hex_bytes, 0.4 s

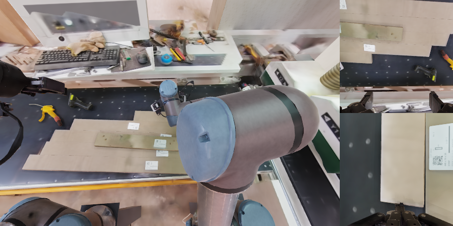R 9 739 503, 1 94 34, -3 34 -94, 0. L -355 342 281, -1 88 47, -100 0 -2, 88. Camera 762, 2 85 53, 100 -2 0

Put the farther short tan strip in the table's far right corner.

9097F18067FD7FB7EDFFF800800800800800800000
